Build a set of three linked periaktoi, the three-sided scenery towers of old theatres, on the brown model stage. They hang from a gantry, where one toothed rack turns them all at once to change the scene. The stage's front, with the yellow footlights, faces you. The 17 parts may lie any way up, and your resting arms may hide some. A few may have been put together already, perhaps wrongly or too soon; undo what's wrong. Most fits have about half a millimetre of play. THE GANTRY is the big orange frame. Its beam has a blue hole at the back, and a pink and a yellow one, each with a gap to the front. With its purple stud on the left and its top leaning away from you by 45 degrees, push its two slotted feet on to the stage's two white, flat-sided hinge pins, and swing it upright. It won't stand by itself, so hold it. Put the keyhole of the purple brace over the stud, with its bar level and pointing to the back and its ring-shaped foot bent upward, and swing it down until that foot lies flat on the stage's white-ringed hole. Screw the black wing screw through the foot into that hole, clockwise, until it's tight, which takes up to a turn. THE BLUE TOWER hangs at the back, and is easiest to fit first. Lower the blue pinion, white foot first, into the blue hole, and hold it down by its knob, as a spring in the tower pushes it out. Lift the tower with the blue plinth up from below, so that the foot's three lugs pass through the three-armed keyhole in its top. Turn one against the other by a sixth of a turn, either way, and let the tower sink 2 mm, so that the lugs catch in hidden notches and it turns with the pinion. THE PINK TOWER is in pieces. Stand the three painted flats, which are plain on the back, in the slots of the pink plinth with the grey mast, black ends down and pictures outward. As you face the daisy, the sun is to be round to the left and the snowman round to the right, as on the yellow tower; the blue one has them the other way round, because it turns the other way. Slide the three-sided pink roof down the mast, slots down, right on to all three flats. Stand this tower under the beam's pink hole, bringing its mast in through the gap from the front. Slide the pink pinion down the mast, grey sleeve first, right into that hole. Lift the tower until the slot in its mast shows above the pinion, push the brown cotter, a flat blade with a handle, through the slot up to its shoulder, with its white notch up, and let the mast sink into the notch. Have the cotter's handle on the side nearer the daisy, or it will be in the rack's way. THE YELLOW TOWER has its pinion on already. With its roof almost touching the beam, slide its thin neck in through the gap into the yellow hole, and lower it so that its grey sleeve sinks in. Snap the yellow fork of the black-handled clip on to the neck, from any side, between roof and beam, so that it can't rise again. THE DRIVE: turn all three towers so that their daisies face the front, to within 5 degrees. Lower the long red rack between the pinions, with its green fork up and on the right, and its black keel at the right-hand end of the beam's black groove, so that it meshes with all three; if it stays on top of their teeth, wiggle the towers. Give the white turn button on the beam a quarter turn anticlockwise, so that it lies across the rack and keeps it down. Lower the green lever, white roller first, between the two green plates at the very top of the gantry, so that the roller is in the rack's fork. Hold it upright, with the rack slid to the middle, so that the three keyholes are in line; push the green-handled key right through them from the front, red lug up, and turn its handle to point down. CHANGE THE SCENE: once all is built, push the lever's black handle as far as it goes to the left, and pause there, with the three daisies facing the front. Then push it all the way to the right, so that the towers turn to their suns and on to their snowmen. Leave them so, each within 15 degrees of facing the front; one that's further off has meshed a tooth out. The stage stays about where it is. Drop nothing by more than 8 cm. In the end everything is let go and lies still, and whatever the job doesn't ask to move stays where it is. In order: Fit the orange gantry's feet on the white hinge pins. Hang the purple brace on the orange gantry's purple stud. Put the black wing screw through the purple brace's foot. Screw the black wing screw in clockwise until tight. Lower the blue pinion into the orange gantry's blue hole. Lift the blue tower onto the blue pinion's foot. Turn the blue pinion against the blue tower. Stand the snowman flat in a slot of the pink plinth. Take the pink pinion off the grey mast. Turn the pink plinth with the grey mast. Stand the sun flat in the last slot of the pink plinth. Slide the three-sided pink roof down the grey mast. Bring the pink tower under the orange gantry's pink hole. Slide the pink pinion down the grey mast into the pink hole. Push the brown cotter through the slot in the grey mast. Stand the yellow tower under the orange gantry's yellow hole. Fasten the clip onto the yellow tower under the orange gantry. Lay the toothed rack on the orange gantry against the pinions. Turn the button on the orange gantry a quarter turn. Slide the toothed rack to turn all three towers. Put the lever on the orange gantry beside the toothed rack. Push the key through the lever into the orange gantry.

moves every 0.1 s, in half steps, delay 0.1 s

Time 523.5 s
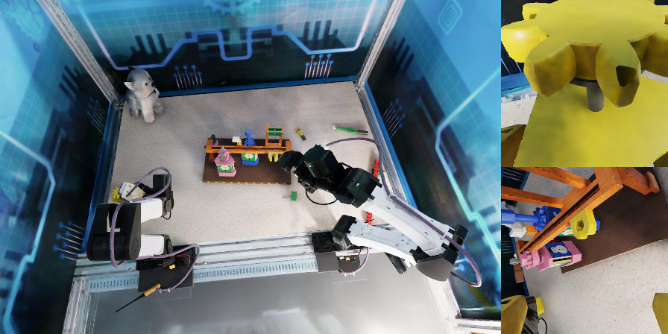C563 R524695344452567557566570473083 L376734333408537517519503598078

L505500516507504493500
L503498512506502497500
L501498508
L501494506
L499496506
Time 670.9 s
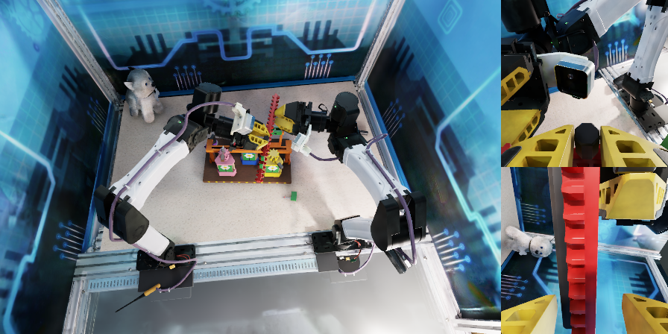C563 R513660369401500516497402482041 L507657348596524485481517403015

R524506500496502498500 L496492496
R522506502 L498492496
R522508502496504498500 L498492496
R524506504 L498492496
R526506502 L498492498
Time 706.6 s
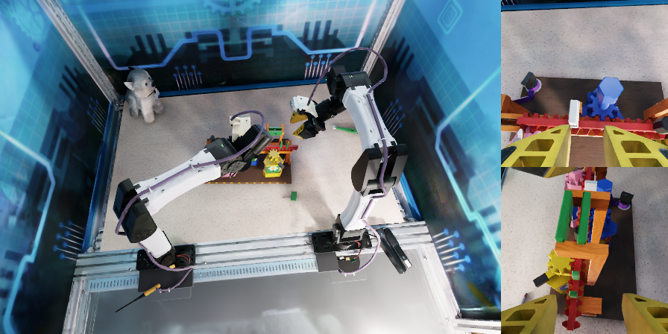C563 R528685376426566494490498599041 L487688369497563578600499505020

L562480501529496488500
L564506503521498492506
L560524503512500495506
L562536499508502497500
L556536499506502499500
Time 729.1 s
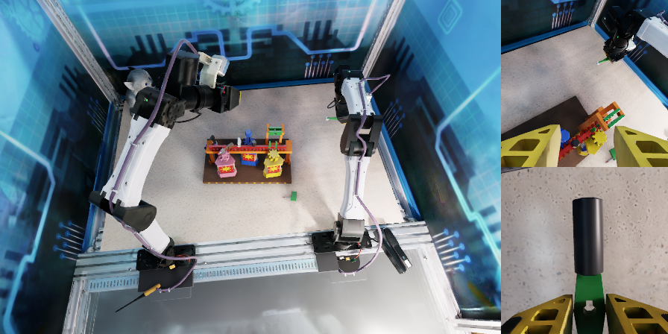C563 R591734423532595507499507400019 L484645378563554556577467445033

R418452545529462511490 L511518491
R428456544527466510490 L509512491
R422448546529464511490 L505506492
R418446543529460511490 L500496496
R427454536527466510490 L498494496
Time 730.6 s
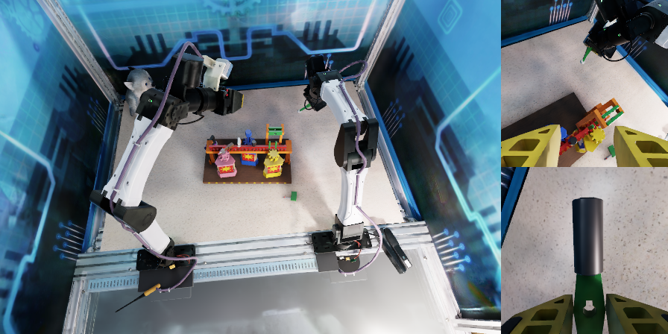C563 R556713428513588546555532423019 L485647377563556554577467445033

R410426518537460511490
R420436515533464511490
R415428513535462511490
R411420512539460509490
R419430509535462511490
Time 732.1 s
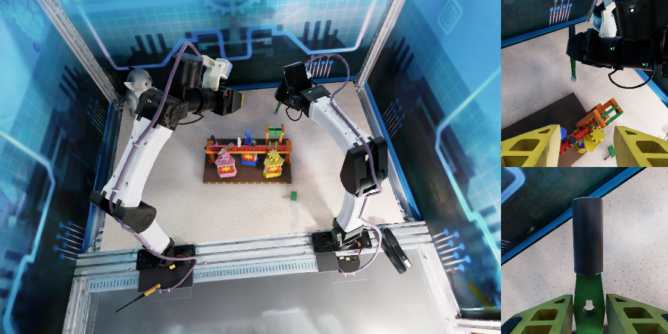C563 R522691417481568571587545480019 L485647377563556554577467445033

R418406475545460512490
R428414476541462514490
R424406471543460514490
R423402465547460514490
R430410468543464514490
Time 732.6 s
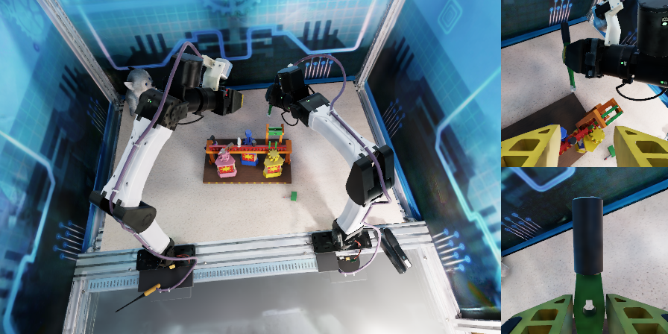C563 R513683411469558575589545502019 L485647377563556554577467445033

R427406460545462514490
R427400456549460516490
R435408460545464516490
R436402452547462516490
R436398446551462516490
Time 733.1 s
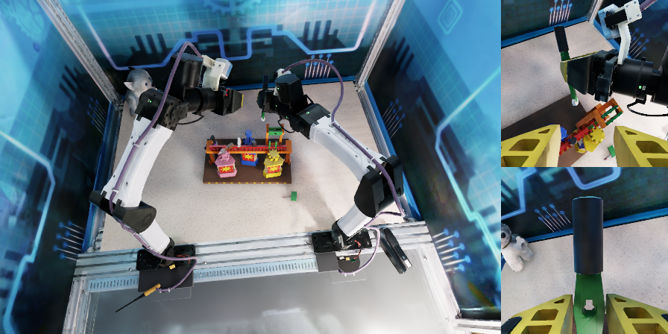C563 R504676402456547577588542524019 L485647377563556554577467445033

R442408451547464516490
R443402443549464518490
R443398437553462519490
R449406441549466518490
R450402431550464520490
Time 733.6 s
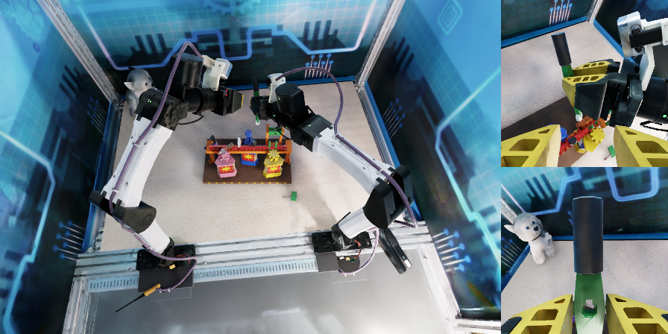C563 R497669392444535575582535545019 L485647377563556554577467445033

R454402430552464523490
R461414434546468522490
R465428437540470521490
R471442441534474521490
R473454441531474519490
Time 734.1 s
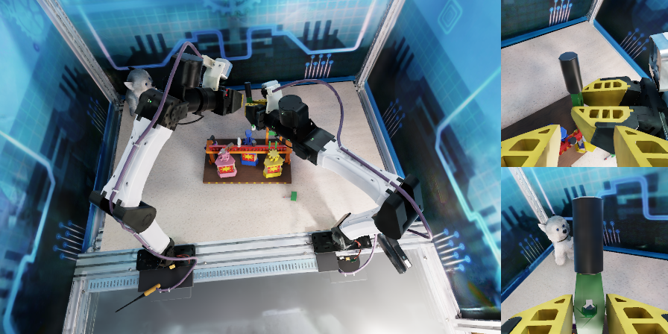C563 R493664382434522572575528560019 L485647377563556554577467445033

R476452454526478520490
R481454464524480520490
R482458472522484520490
R484462475521484518490
R484462475519484518490
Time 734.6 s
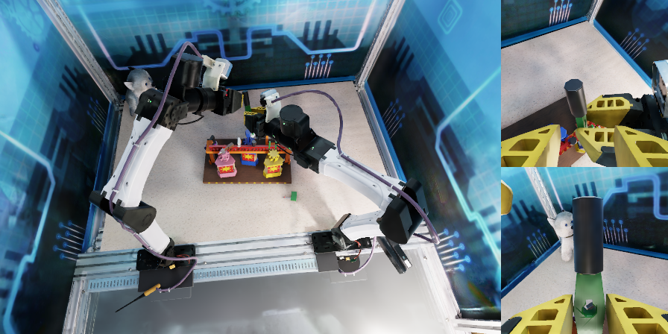C563 R492667378431520569572525565019 L485647377563556554577467445033

R484460477518484520490
R484462475518484520490
R484462475518484520490
R484456477518484520490
R484448479518484520490
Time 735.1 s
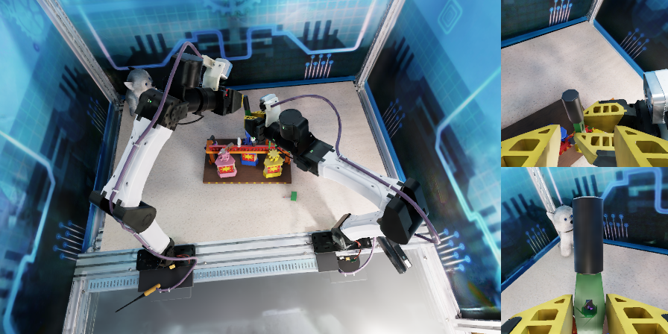C563 R492671377431521569572525565019 L485647377563556554577467445033

R484444479520486520490
R484444479520486520490
R484444479518486520490
R486446481518486520490
R487448483516488519490
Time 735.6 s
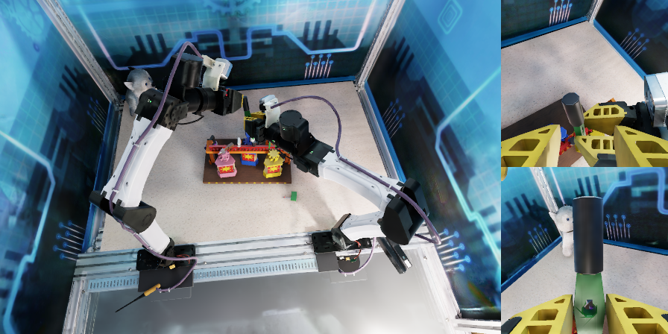C563 R491670376429520568570525567019 L485647377563556554577467445033

R489454489515490517490
R490462495513494515490
R494470499509498511490
R498478502507500507490
R500488502
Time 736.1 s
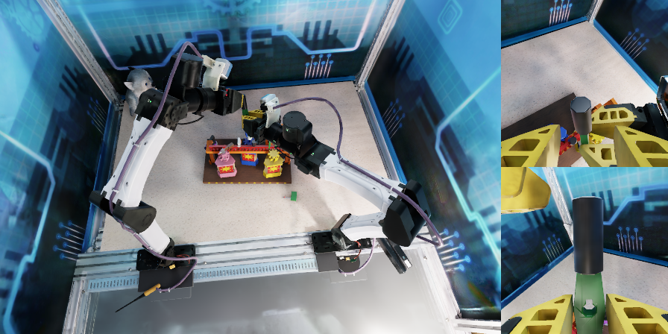C563 R490665374425511565565525571019 L485647377563556554577467445033

R500494502
hold
hold
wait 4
L507500509502498498506
L514498519504496494506
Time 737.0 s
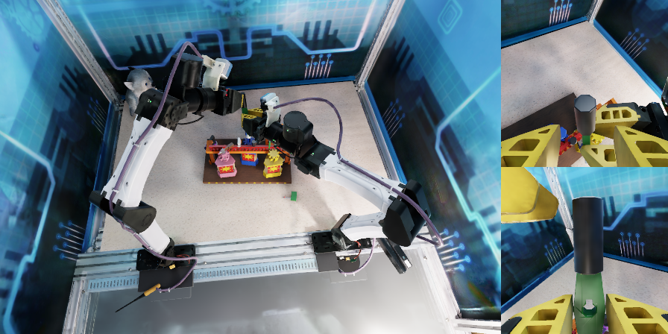C563 R489664374424509565565525572019 L485647377563556554577467445035

L520504524504498496500
L522508522
L522512520500500498500
L522520520
L522522520
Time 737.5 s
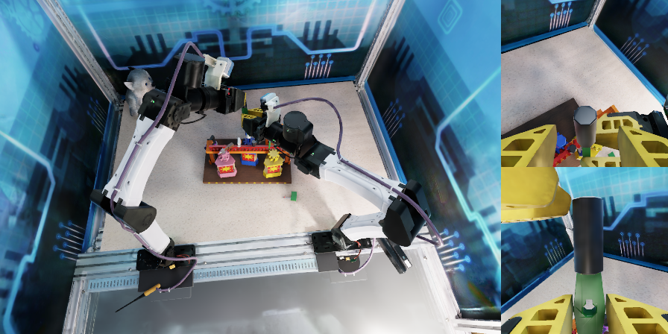C563 R489664374424509565565525572019 L487647379563554556577466445039

L523524518
L519520514
L519520516496500502500
L519518516
L519516516
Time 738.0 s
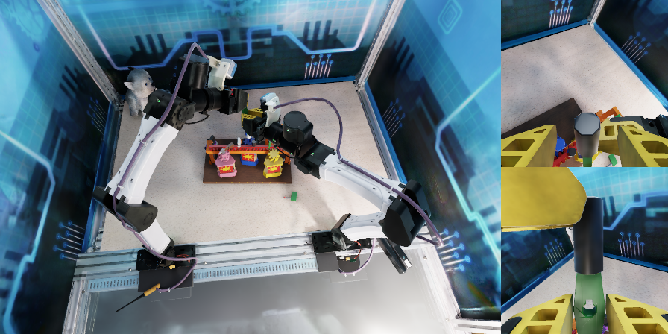C563 R489664374424509565565525572019 L488650381563555555577466446039

L515508511
L511500507
L511498507
L511498507
L511498507
L509498507
L505494506
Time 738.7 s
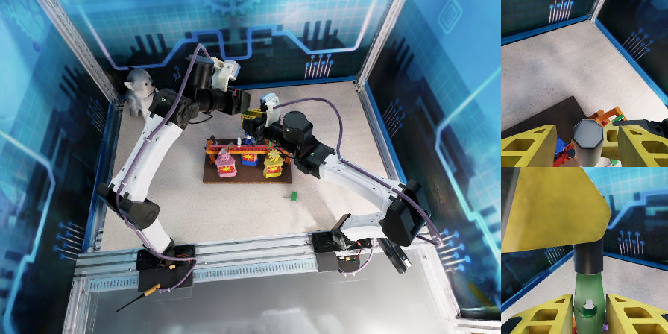C563 R489664374424509565565525572019 L490653382563556554577466447039

L502490502
L500488500
L500492500
L500496498
hold
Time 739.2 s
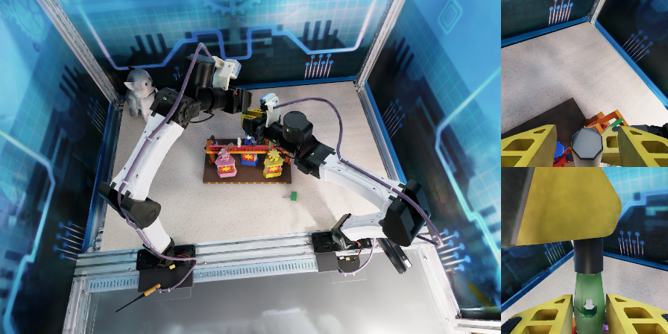C563 R489664374424509565565525572019 L490652382563556554577466446039

hold
hold
L498500498500500500461
L498500498500500500461
L500500498500502500484
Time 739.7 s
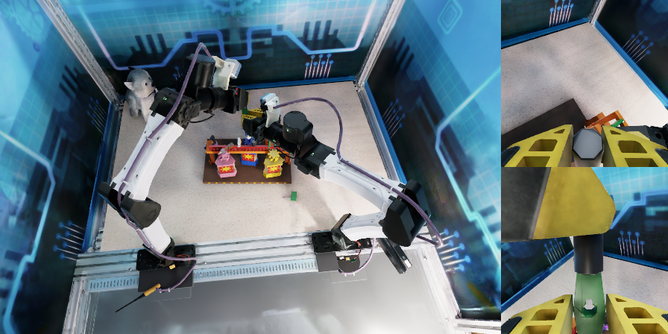C563 R489664374424509565565525572019 L490652382563555555577466446016

L498500498500502500484
L498500500500502500484
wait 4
R500498500500500502517
R500498500500500500517
R500498500500500502514
hold
hold
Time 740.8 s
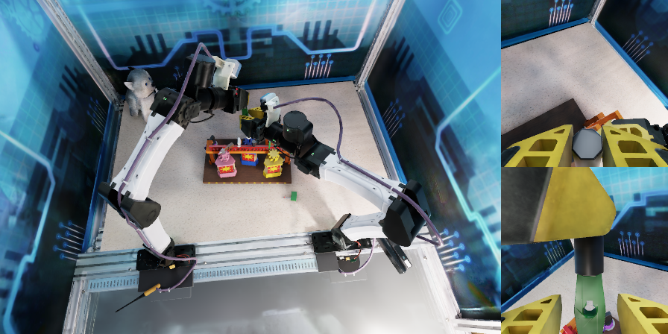C563 R489664374424509565565525572035 L491652382563555555577466446016

hold
R513508493498500498500
R523514484495500494500
R523514484494500496500
R530512478
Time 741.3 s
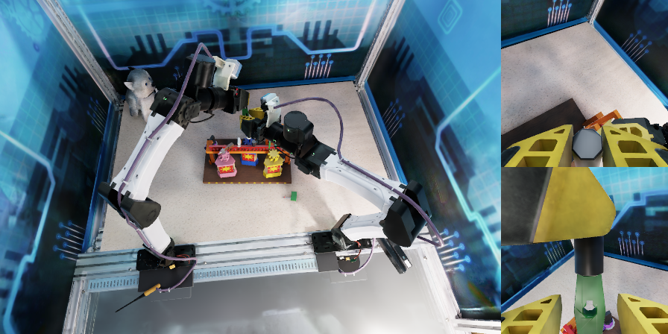C563 R490663373424509565565525572035 L491652382563555554577466446016

R530516478496500496500
R530522478496500496500
R526526480496500496500
R521528484494500496500
R519528486495500494500
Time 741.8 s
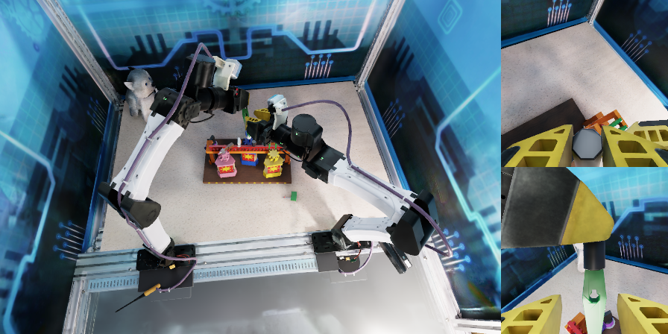C563 R494660370424507565564525572035 L491652382563555554577466446016

R521526488495500494500
R521526486494500496500
R521528486494500496500
R517530489495500494500
R513532493495500494500
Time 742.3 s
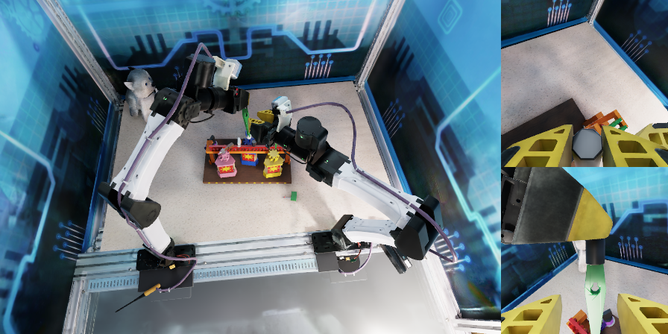C563 R496659367424506565564525573035 L491652382563555554577466446016

R510532497495500494500
R508532497495500494500
R508530497495500494500
R508530497495500494500
R508526499494500496500
R506516499
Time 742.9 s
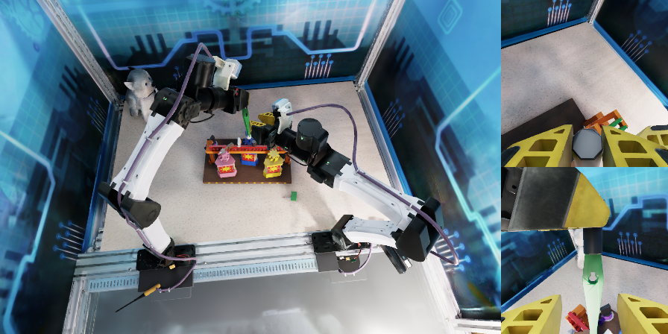C563 R497661367424508565565525572035 L491652382563555554577466446016

R504506500
hold
hold
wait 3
R512522481489496493500
R525544464477492484500
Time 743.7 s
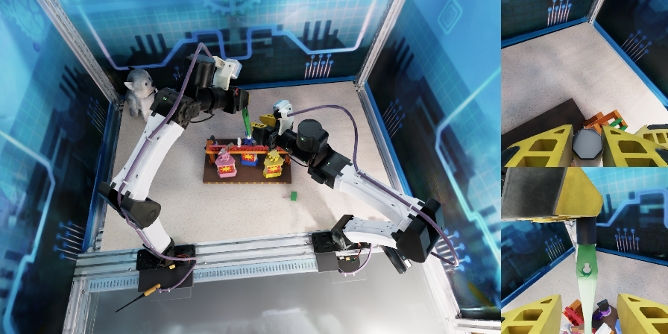C563 R498663367425510565565525571035 L491652382563555554577466446016

R525548460473492484500
R543548466467494483500
R559550473459498484500
R548538480465500489500
R540532477466500493500 L509472493504510496490
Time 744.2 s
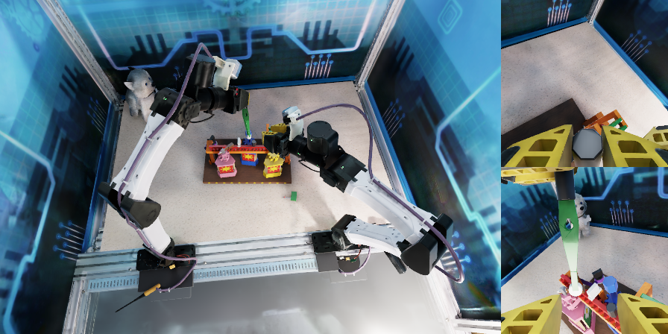C563 R508670362427526562568529567035 L491652382563555554577466446016

R534530477466500495500 L517442483508520495490
R535524485468502495500 L520436482509524493490
R541522485466506497500 L533448493515532491490
R544520484466506499500 L546472504515538491490
R545516488470510501500 L551488510519542490490
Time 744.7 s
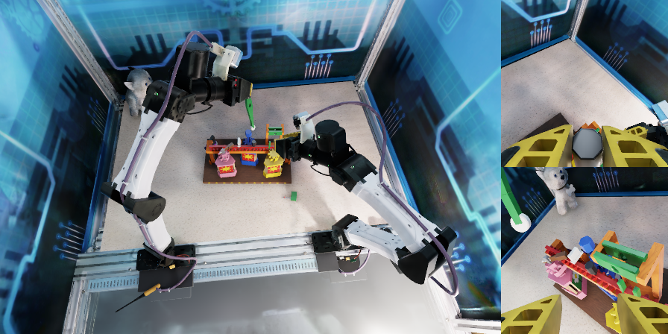C563 R517678360431543559573538557035 L495638380573546551567467434016

R541508491474510504500 L549494510523544488490
R527498490480506504500 L544488502529546484490
R519494492484504505500 L542484500536548483490
R507488491490500505500 L539490495538548483490
R499484492496500506500 L533490493540548481490
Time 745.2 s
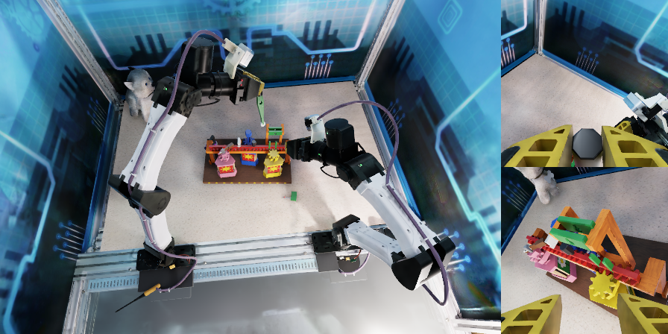C563 R525683359436552557577545545035 L503637379587535535545472415016

R495480494 L527494486540546481490
R494476496 L520490482542546479490
R494480497 L514488475542544479490
R492480497 L507484470544542478490
R492482497 L500490472536534481490
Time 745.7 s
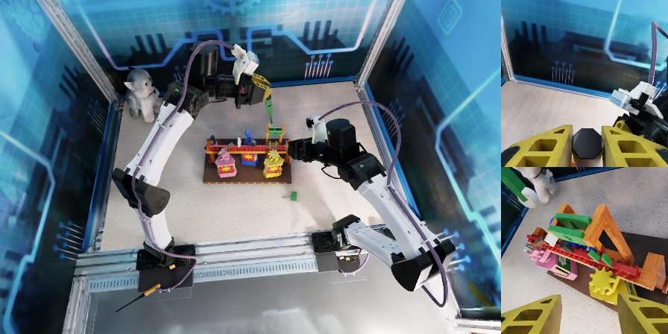C563 R526683359436552557577547544035 L509640378596523515518485403016

R494488499 L494496475527524486490
R496496500 L488490477523516488490
L488488479519512490490
L488488479515508491490
L488490481513508493490
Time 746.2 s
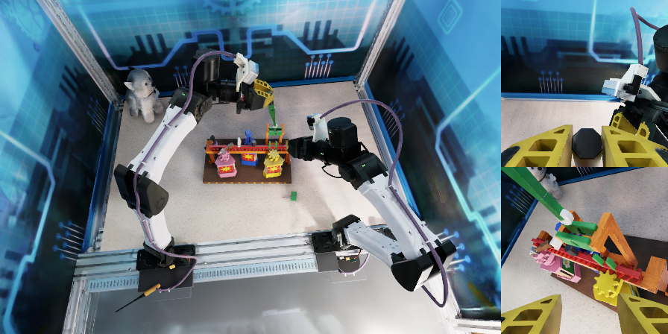C563 R525680359435551557576548544035 L511644376599517504505493400016

L488494481510506495490
L490496481510506495490
L489494483508504497490
L487490485508502497490
L487486485508502497490
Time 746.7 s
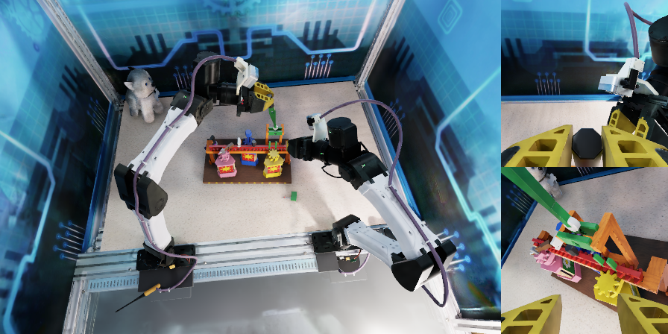C563 R525680359435551557576548544035 L511646375599516501502495400016

L487486487508502497490
L489486487506502497490
L489486487506502497490
L489486489506500497490
L493490493
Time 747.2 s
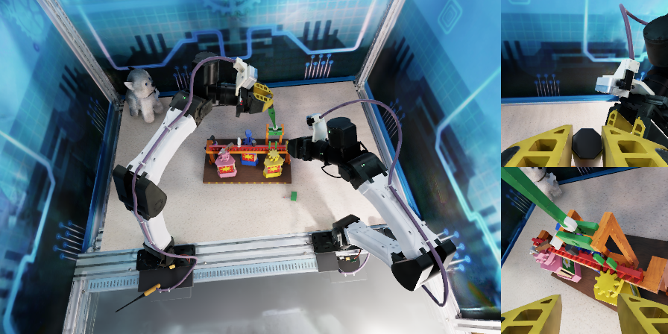C563 R525681359435551557576548544035 L510645373599515501501497400016

L496496500
hold
L500506504
L502508504
L502508504
L502506502
L502506502
L502506502
L502504502
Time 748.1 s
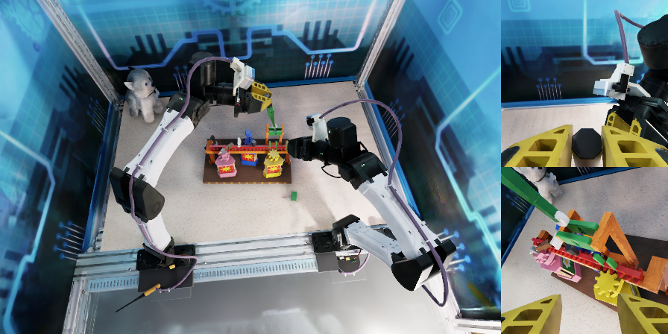C563 R525681359435551557576548544035 L509643373599514501501499400016

hold
L502502502
L497504506
L495506508
L495504508
L497504506
L500506502
L500504502
L500504502
L500504502
L502504502
L502504502
L502504502
L502504502
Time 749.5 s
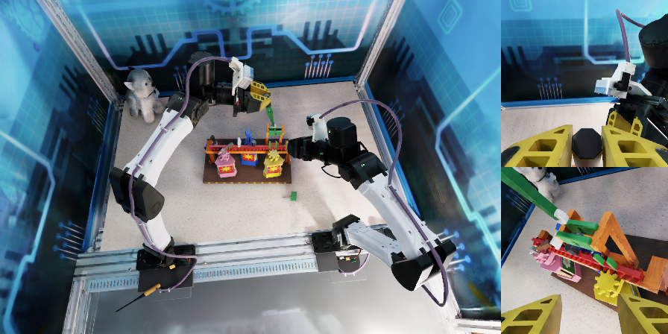C563 R525681359435551557576548544035 L509643373599514502502499400016

L502504502
L502504502
L502504502
L502504502
L500504502
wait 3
L502500496
L504500494498502500490
L504502494
L504500494
L504502494
L504502496
L504502496
L504500496
L504502496
L502500498
hold
L502506500
L504508498
L504510500
L504510500
L504506500
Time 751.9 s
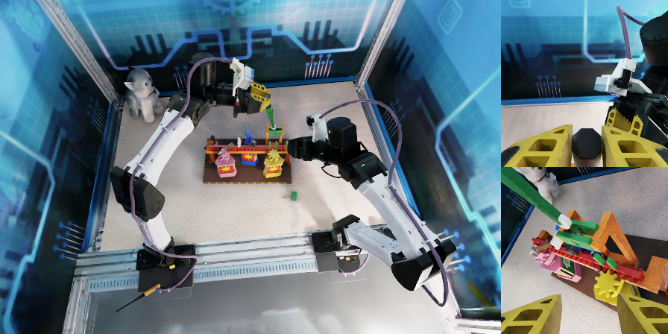C563 R525681359435551557576548544035 L509645373599514501501498400016

L504506500
L504504500
L504504498
L504502498
L504502498
